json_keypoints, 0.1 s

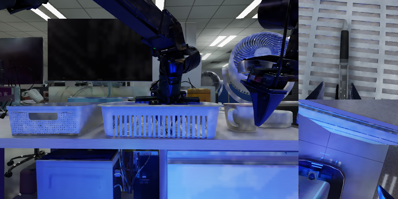R 255 -233 63, 34 9 -94, 23 -97 -1, 86. L 447 -54 26, 49 4 -87, 4 -100 -3, 29. Camera -31 -9 103, 100 1 -2, 1 -100 0
{"right": {"points": [214.2, -243.0, 175.5, 242.1, -180.8, 63.3, 267.1, -284.3, 62.6]}, "left": {"points": [387.9, -59.2, 130.4, 447.5, -78.6, 25.2, 445.8, -29.6, 26.6]}}

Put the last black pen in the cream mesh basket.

{"right": {"points": [214.3, -243.0, 175.5, 241.9, -180.3, 63.3, 267.2, -284.8, 62.6]}, "left": {"points": [394.8, -61.4, 121.1, 454.5, -84.8, 16.6, 453.8, -34.5, 17.1]}}
